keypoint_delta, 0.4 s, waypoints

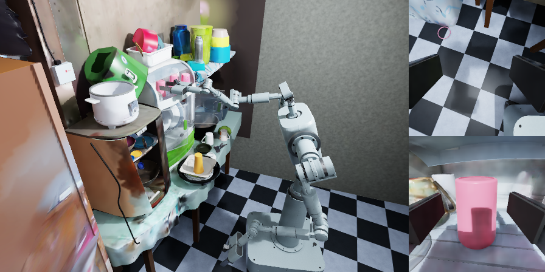R -276 595 1640, -93 1 37, 37 1 93, 86. L 120 1450 913, -50 86 6, 14 2 99, 88. Base. Camera 1238, 0 52 85, 100 0 0

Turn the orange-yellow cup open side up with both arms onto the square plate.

R580512411503483487488480483 B500500500
